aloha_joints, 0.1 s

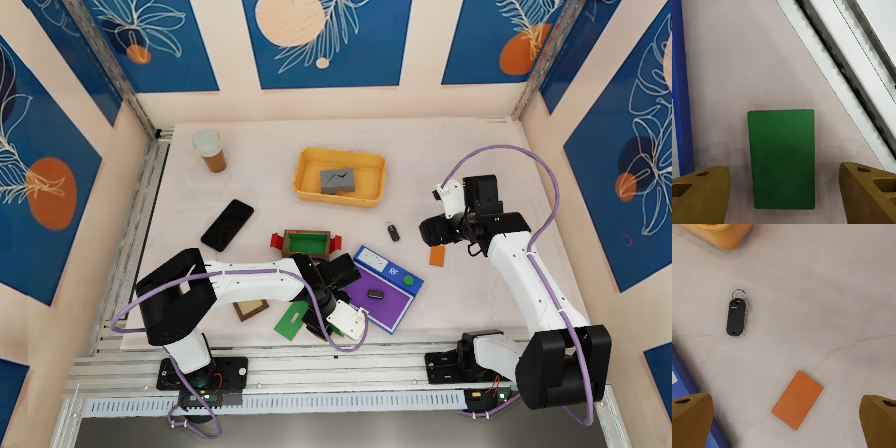R joints 6 65 50 -41 -8 -12, 293 -257 151, 53 20 -82, 33 -94 -1, 74. L joints -65 97 56 -38 12 57, 107 3 27, -12 -25 -96, -84 54 -3, 56. Camera -172 -12 961, 51 0 -86, -2 -100 -2
[-1.126, 1.701, 0.976, -0.662, 0.207, 1.001, 0.61, 0.103, 1.139, 0.878, -0.713, -0.147, -0.208, 0.79]

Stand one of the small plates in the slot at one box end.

[-1.126, 1.749, 1.005, -0.682, 0.209, 0.998, 0.60, 0.103, 1.139, 0.878, -0.713, -0.147, -0.208, 0.80]
